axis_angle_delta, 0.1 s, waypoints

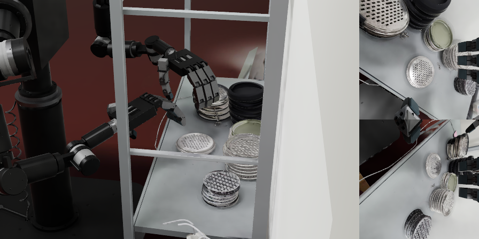R 348 -68 156, 20 20 -96, -97 -10 -22, 114, tips -110 -42 144, -160 -172 131, -136 -195 129, -109 -213 122. L 438 151 178, 0 0 -100, 99 -17 0, 114, tips -111 43 143, -159 172 128, -135 195 127, -108 213 120. Camera 724 -1756 1183, -13 86 -49, 99 15 0

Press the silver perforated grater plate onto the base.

done
